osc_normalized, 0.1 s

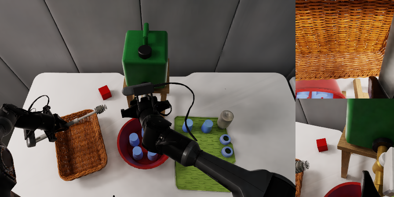R 365 27 307, 80 22 -56, 26 -96 0, 32. L 333 337 141, 24 -42 -88, 90 42 5, 15. Camera -6 -23 896, 54 4 -84, 5 -100 -2

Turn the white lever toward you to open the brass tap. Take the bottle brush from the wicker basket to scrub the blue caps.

[-0.017, -0.029, 0.005, -0.006, -0.001, 0.001, 0.37, 0.037, 0.024, 0.016, 0.027, -0.055, -0.083, 1.00]
